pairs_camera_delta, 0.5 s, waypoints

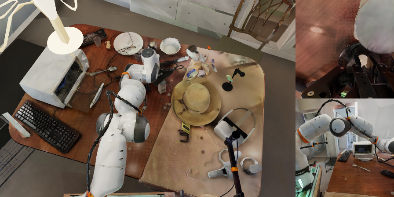R 63 -122 1418, 19 35 92, -79 61 -6, 19. Camera 1251, -1 -45 -89

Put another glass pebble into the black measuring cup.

position x=+0 y=+1 z=-2 rotation rx=-0.3 ry=+0.4 rz=+0.2 grip=-18
